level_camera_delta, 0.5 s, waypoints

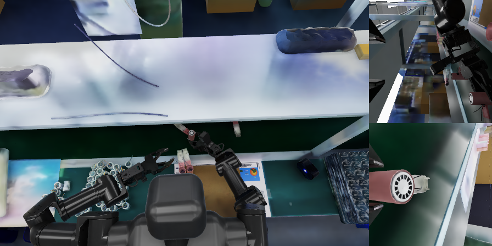R 21 1301 505, -66 43 62, 68 0 73, 49. L -92 1038 312, 84 12 52, -53 1 85, 49. Camera 1330, -2 91 42, 100 2 0

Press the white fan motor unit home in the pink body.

R499497502500500501505 L500500500501500500501
